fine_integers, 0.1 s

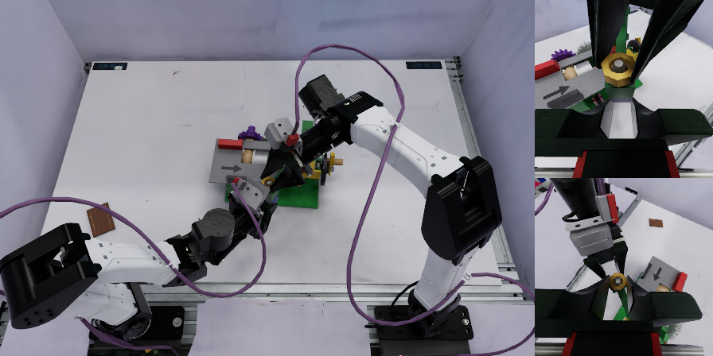R 242 20 219, -41 84 -34, 89 45 5, 30. L 239 21 134, 78 -60 -20, -61 -79 1, 30. Camera -155 3 955, 48 2 -88, 0 -100 -2
24235,1973,21905,-10170,-17225,-7719,3005,23934,2086,13399,20503,-6899,16632,3009

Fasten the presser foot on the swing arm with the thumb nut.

24406,2121,21838,-11784,-16594,-8280,37,24034,2108,13581,20414,-6870,16682,0
